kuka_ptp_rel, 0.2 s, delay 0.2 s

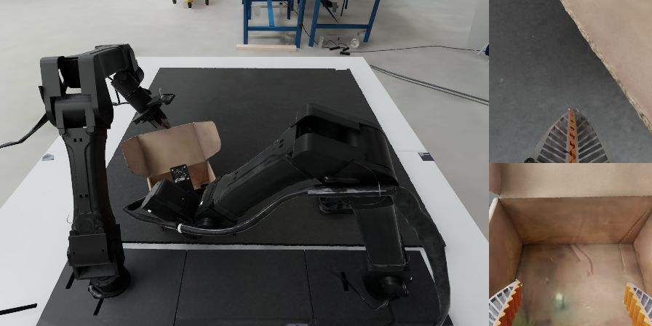R joints 82 115 66 0 44 40, 195 155 95, 77 33 -54, 39 -92 -1, 70. L joints 6 131 117 -85 32 107, 419 240 131, -10 -55 -83, -99 14 2, 0. Camera -214 -10 626, 70 2 -71, 2 -100 -1

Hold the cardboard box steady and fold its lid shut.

R: PTP_REL {A1 0.05, A2 -0.06, A3 -0.05, A4 -0.07, A5 0.04, A6 0.29}
L: PTP_REL {A1 -0.35, A2 -2.87, A3 -3.84, A4 1.29, A5 -0.03, A6 -0.08}
